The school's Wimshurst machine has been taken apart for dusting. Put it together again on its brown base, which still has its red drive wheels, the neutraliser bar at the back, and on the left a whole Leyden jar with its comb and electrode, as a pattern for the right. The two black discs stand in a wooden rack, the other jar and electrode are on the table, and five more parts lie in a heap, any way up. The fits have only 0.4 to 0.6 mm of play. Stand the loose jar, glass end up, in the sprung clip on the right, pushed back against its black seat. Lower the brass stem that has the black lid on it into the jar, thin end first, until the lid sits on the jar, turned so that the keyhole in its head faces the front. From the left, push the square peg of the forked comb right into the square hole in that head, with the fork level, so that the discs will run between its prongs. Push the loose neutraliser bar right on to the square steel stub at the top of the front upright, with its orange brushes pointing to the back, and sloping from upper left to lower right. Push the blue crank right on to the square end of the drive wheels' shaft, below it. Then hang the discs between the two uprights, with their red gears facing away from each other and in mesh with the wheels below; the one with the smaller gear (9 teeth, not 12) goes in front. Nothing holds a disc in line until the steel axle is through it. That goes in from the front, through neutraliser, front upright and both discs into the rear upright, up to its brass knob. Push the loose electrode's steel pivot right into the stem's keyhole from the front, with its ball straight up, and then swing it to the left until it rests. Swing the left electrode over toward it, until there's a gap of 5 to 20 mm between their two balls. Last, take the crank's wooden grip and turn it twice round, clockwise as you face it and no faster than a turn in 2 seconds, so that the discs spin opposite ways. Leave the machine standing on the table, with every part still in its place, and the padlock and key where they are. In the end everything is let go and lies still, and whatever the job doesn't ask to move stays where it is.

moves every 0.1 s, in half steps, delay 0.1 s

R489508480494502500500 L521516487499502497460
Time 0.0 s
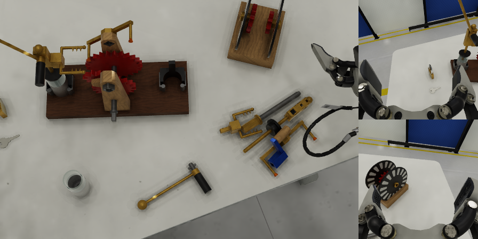C571 R564688358466500594593484533126e613679221 L414682302477502597596516522126e443677168

R480514459488506502500 L542532472498504495460
R478514460490504502500 L541534474496504494460
R478516458488504502500 L542534472496504494467
R477518451487506501500 L550536469496506494479
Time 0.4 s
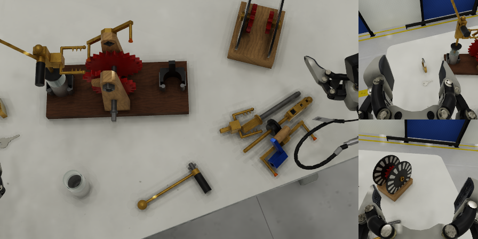C571 R561690352469506595594486531126e612679216 L420687298479504598597514520077e446676164

R469520444484506502500 L556544465494506493491
R478514460488504502500 L538528477498504495500
R479512463490504502500 L538528477498504495500
R478518454487508501500 L545536469496504494500
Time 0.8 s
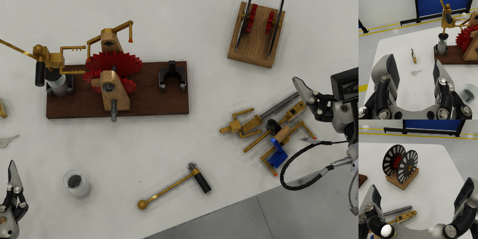C571 R556693343473514595595490528126e610679209 L429693292483507598598510516062e450675158

R469520444484506502500 L554544464496506494500
R478512460490504502500 L539528475498504495500
R479514461490504502500 L537532474496504494500
R476518453486506503500 L547536470496504494500
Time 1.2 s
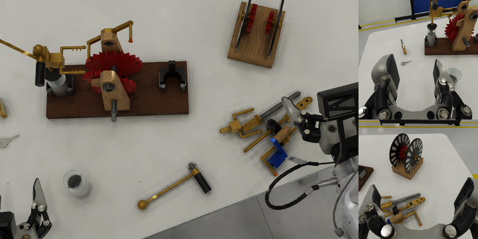C571 R552697334478522595597493524126e608678204 L437699287487509599599507513062e453673153

R469520444483506504500 L556542465494504493500
R479512463490504502500 L536530476496504494500
R479512463490504502500 L534528475498504495500
R480514459488506502500 L539532475498504495500
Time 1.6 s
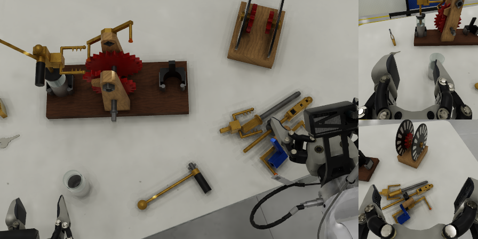C571 R548700325481530594598496521126e605678198 L446705281490512599599504509062e456672150

R476514458488504502500 L541538474496504494500
R482512466491504501500 L531528478
R485510474493504501500 L526522480497502497500
R491506485 L515514489
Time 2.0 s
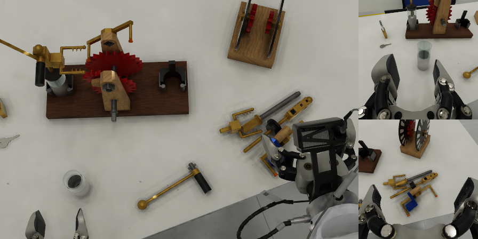C571 R545703318485536592598497518126e602677195 L452710277493513599600501507062e458671148

R493504486495500502500 L511512500
R494506484495502502500 L510512506
R492506484 L510510508499500497500
R492506484496502500500 L507506509
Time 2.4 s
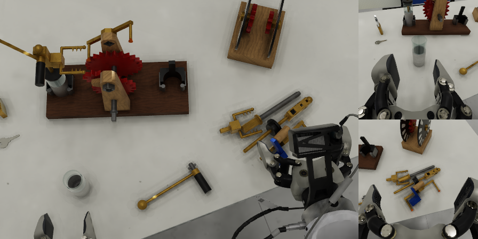C571 R543704315485538591599499517126e601676193 L455713277494515599600500507062e459671148

R494506484 L507508509
R493504486496502500500 L508508508500502500500
R493504486 L508508508
R495502491 L504504506
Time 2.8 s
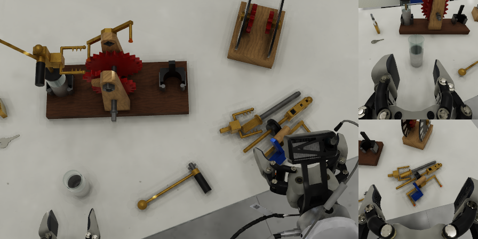C571 R542705313486541590599499515126e600676192 L456714278494515599600499506062e460672149

hold
hold
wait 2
L499504523499500497500
L498506542
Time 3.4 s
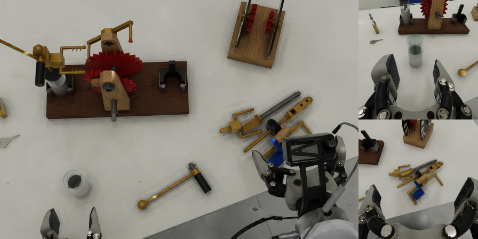C571 R541705312486541590599499515126e600676191 L456715280495515599600499506062e460673151

L497500538
L498500530
L499504528
L499502528
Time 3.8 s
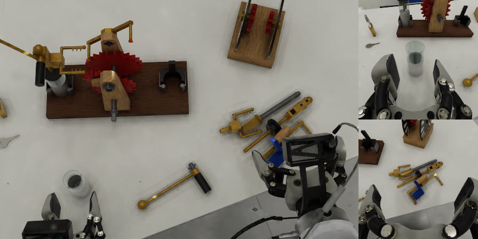C571 R541705312486541590599499515126e600676191 L456716286495516599600498506062e459676156

L499502519
L500502515
L501502513
L500502515
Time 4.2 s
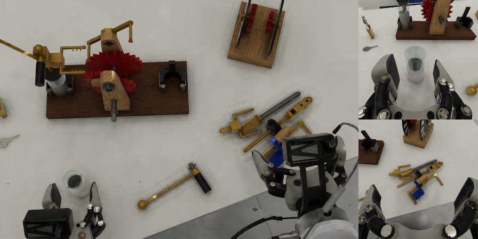C571 R541705312486541590599499515126e600676191 L456716290495515599600498506062e459678160

L500502515
L500502515
L499502513
L500502506
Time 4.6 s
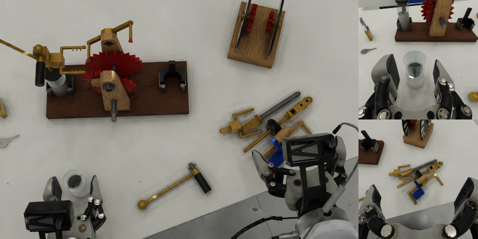C571 R541705312486541590599499515126e600676191 L456717293495515599600498506062e460679162

hold
hold
hold
L500500500500500500460
L500500500500500500460
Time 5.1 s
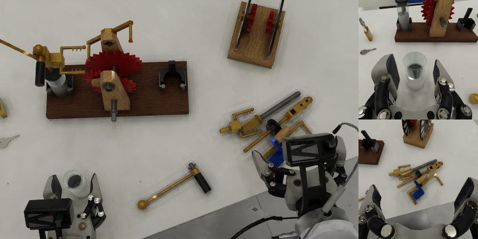C571 R541705312486541590599499515126e600676191 L456717294495515599600498506056e459679163

L500500500500500500460
L500500500500500500464
L500500500500500500464
L500500500500500500464
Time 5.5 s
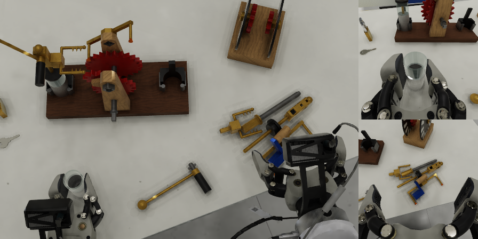C571 R541705312486541590599499515126e600676191 L456717294495515599600498506036e459679163

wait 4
L500478500
L500456500
L519452517
L541464532502502501490
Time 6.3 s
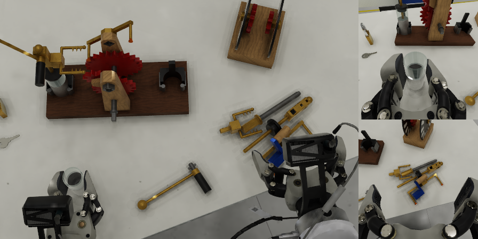C571 R541705312486541590599499515126e600676191 L457712294495516599600498506036e460679162

L544472534
L543480537
L551490545500502500490
L558494548
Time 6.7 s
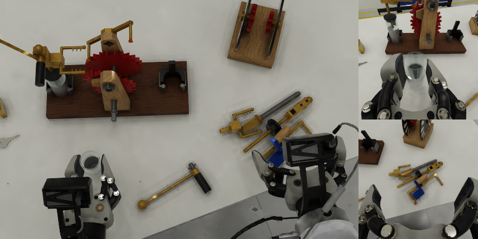C571 R541705312486541590599499515126e600676191 L465709301496516599600499504036e463681167

L555492549503504499490
L558494548
L556494547
L558494548501504498490
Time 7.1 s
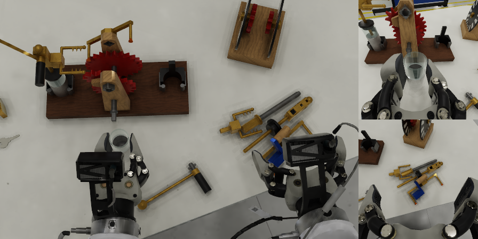C571 R541705312486541590599499515126e600676191 L477708310498516599600499502036e467683176

L558496548
L554494548
L554494546503504499490
L548494542
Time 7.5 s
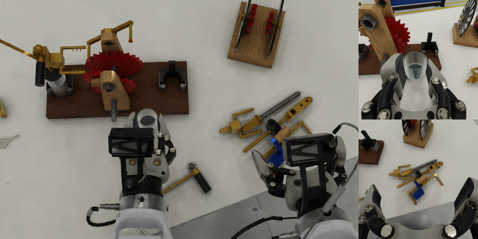C571 R541705312486541590599499515126e600676191 L488708320500516599600498500036e472684185

L540496534
L533494529
L524494521
L511498520500502500490
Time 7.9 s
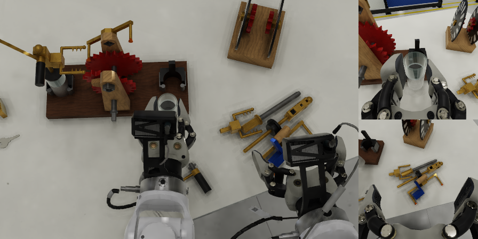C571 R541705312486541590599499515126e600676191 L496708326502516599600498499036e476684192

L506504518
L501504518
L502502516
L500500515
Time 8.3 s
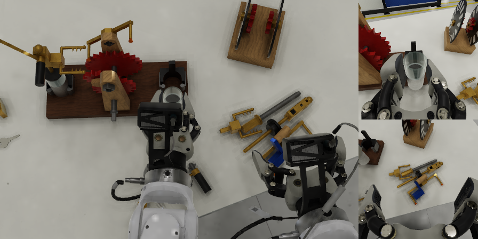C571 R541705312486541590599499515126e600676191 L498709329503516599600498497036e476684196

L500502515
L500502515
L501500509e490500513
L498498504e489500506
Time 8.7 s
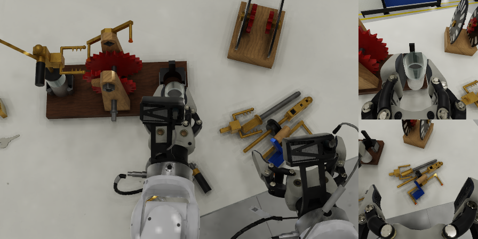C571 R541705312486541590599499515126e600676191 L498710332503516599600498498036e477683199

hold
L496500500
L496498500
L496498500
hold
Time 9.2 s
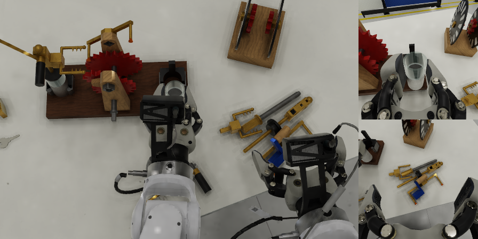C571 R541705312486541590599499515126e600676191 L498710332503516599600498498036e475683200

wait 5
L499504508
L496508514
L498512516501502498490
L501508513
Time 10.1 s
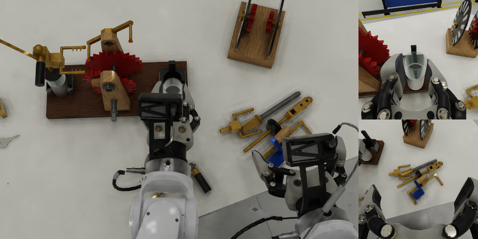C571 R541705312486541590599499515126e600676191 L497711334503515599600498497036e475683201

L498504514
L501502518
L501500513
L503500514503500499490
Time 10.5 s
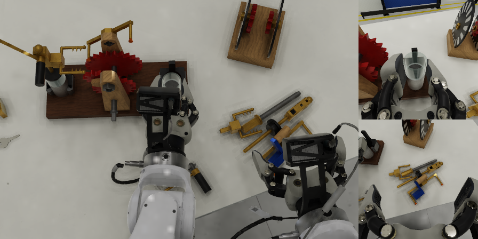C571 R541705312486541590599499515126e600676191 L497711337503515599600498497036e475682205

L501502518e490494524
L500502515e487496521
L501498513
L498500514
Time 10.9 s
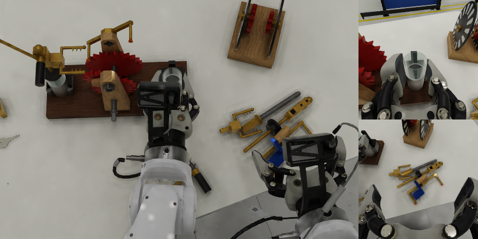C571 R541705312486541590599499515126e600676191 L497712339503514599600497497036e474682208

L499500513
L501500513
L500500515
L500500511
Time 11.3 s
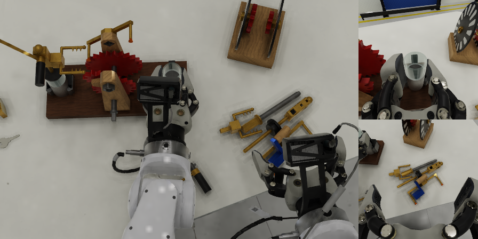C571 R541705312486541590599499515126e600676191 L497712342504514599600498497036e474681211

L500500504
hold
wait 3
L500500500500500500515
L500500500500500500515
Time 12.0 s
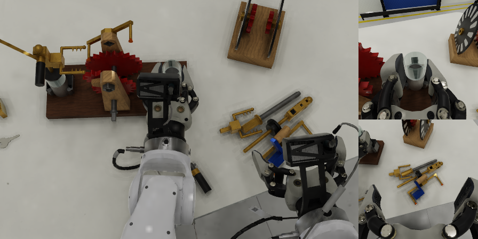C571 R541705312486541590599499515126e600676191 L497712343503514599600497497037e474680212

L500500500500500500513
hold
hold
hold
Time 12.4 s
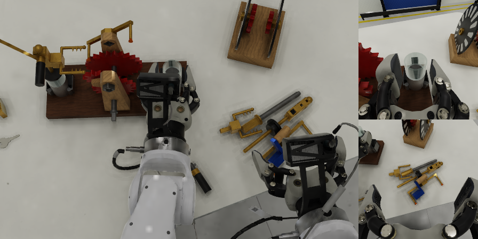C571 R541705312486541590599499515126e600676191 L497712343503514599600497497050e474680212

R501502498499494493460 L499496476
R502504496500488485460 L497492451
R502504494502484479460 L481490436500506500500
R500506494503482477460 L469484435502510501500
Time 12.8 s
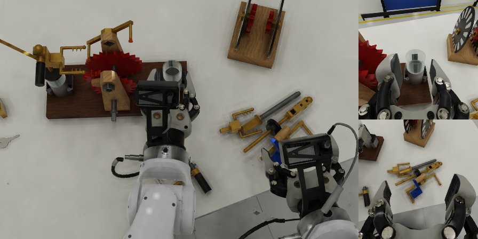C571 R542706311485542589598492520090e603675192 L496709337504513599600497496050e472682206

R500506494502484479460 L460480444502510501500
R500506494501484481462 L459478448502512501500
R500506494501484481477 L454472450504512500500
R503508493502484479490 L451474451502512501500
